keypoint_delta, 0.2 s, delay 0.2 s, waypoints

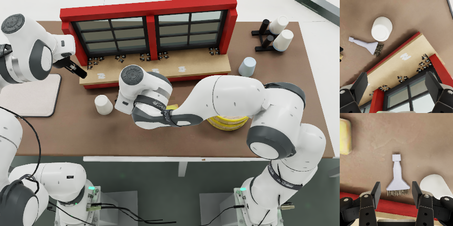R -173 1015 519, -14 97 19, -91 -5 -41, 52. L -371 859 583, 15 97 21, -80 0 59, 87. Camera 1135, -1 91 42, 100 1 0

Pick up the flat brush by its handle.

R478548523502497506513504504 L500500501498500497499499499
